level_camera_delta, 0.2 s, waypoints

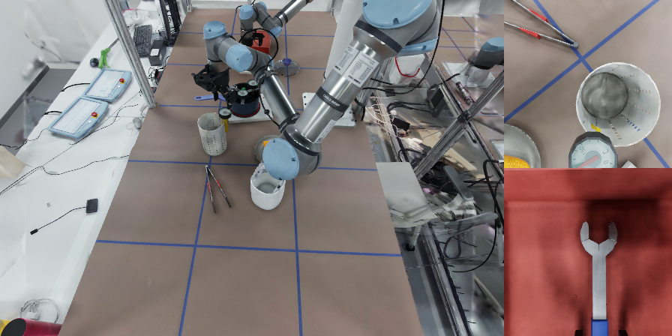R -33 986 1535, 0 100 0, -9 0 -100, 35. L -126 749 859, 0 100 -1, -75 0 66, 75. Camera 1017, 0 82 57, 100 0 0

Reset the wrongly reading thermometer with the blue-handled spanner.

R501507501500500500501 L500500500500500500501
